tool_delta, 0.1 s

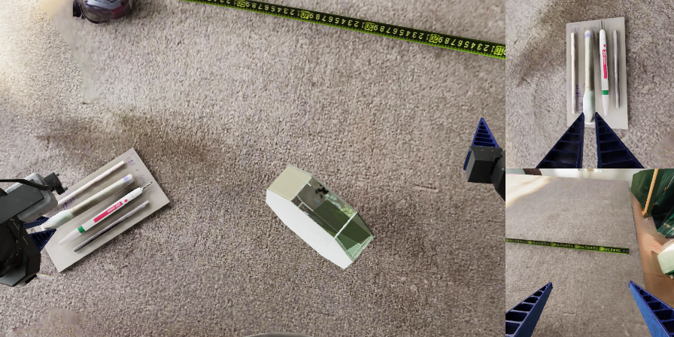R 306 653 229, 7 58 81, 100 -1 -8, 103. L -272 820 151, 34 88 35, 56 11 -82, 15. Camera 860, 0 96 27, 100 0 0

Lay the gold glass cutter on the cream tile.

L497499505500500500485
